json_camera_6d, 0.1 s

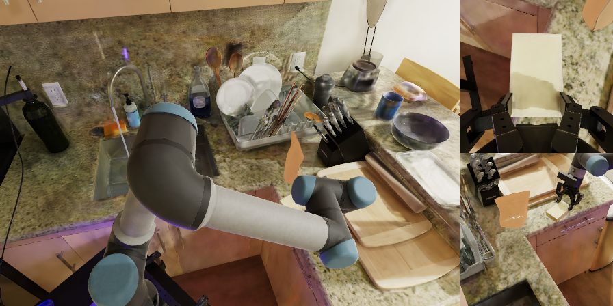R 258 213 899, -24 41 88, 82 -39 41, 56. Camera 854, 0 -72 -69
{"arm": {"position": [0.258, 0.213, 0.899], "rotation": [-0.515, -0.821, 0.246, 0.823, -0.394, 0.409], "gripper": 0.056}}

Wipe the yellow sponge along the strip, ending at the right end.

{"arm": {"position": [0.326, 0.300, 0.828], "rotation": [-0.359, -0.881, 0.308, 0.918, -0.274, 0.286], "gripper": 0.016}}
